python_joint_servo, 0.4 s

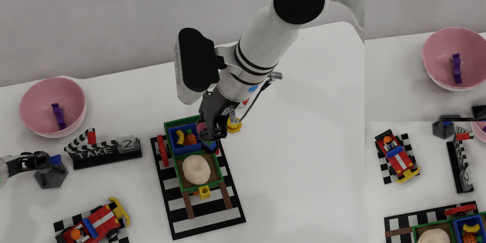R joints 75 84 -136 -66 94 72 -31, 388 -42 212, 3 28 -96, 99 -14 -1, 20. L joints -21 -84 108 93 -44 -63 -22, 438 290 148, 50 -9 -86, -16 -99 1, 59. Camera 111 68 804, 45 -11 -89, -25 -97 0
right.servo_j([1.312, 1.475, -2.368, -1.145, 1.643, 1.255, -0.546])
right.gripper.move(0.020)
left.servo_j([-0.359, -1.467, 1.889, 1.620, -0.766, -1.094, -0.390])
left.gripper.move(0.059)

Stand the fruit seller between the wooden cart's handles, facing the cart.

right.servo_j([1.287, 1.489, -2.329, -1.120, 1.733, 1.340, -0.893])
right.gripper.move(0.000)
left.gripper.move(0.060)
